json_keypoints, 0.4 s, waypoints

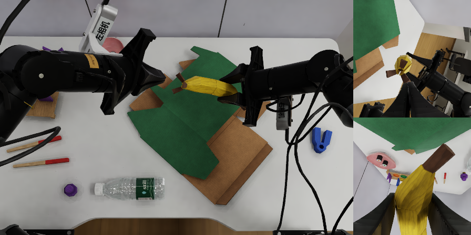R 317 -111 248, 22 67 -71, -97 14 -18, 37. L 285 30 364, 34 -68 -64, 44 -49 75, 0. Camera -5 2 856, 39 -1 -92, 0 -100 1
{"right": {"points": [290.6, -191.9, 333.1, 345.2, -115.1, 253.5, 289.5, -107.3, 243.3]}, "left": {"points": [243.9, 112.3, 441.3, 289.6, 25.5, 371.6, 280.8, 35.2, 356.5]}}

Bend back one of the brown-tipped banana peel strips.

{"right": {"points": [293.2, -193.5, 345.4, 334.4, -113.9, 265.1, 315.1, -110.7, 260.8]}, "left": {"points": [246.1, 109.8, 443.6, 292.5, 21.7, 375.7, 283.8, 31.2, 360.4]}}
